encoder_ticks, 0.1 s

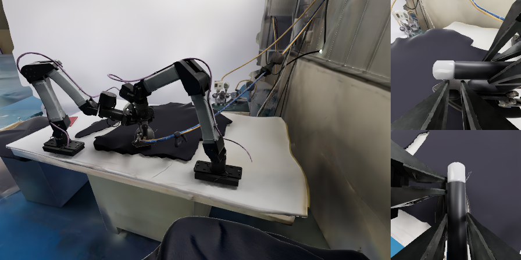R joints 79 107 81 -42 24 45, 152 8 145, 47 26 -84, 48 -88 0, 31. L joints -61 85 24 38 -1 -1, 191 61 130, 46 -79 -41, -86 -51 1, 18. Camera -651 -476 595, 85 23 -48, 26 -97 0
2943,3262,2974,1567,2321,2564,31,1354,3020,2317,2477,2033,2034,18

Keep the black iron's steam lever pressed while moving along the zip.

2919,3265,2999,1565,2309,2519,0,1383,3038,2333,2477,2046,2049,18
